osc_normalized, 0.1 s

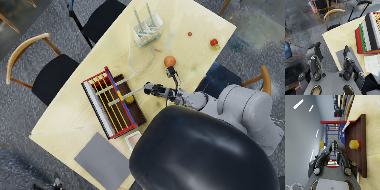R 312 -181 152, 95 32 1, 1 1 -100, 3. L 378 354 299, 80 -34 -50, -39 -92 0, 69. Camera 196 -3 1179, 10 -13 -99, -80 -60 0

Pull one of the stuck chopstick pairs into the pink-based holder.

[-0.025, -0.050, 0.007, 0.007, -0.003, 0.004, 1.00, 0.000, 0.000, 0.000, 0.000, 0.000, 0.000, -0.15]
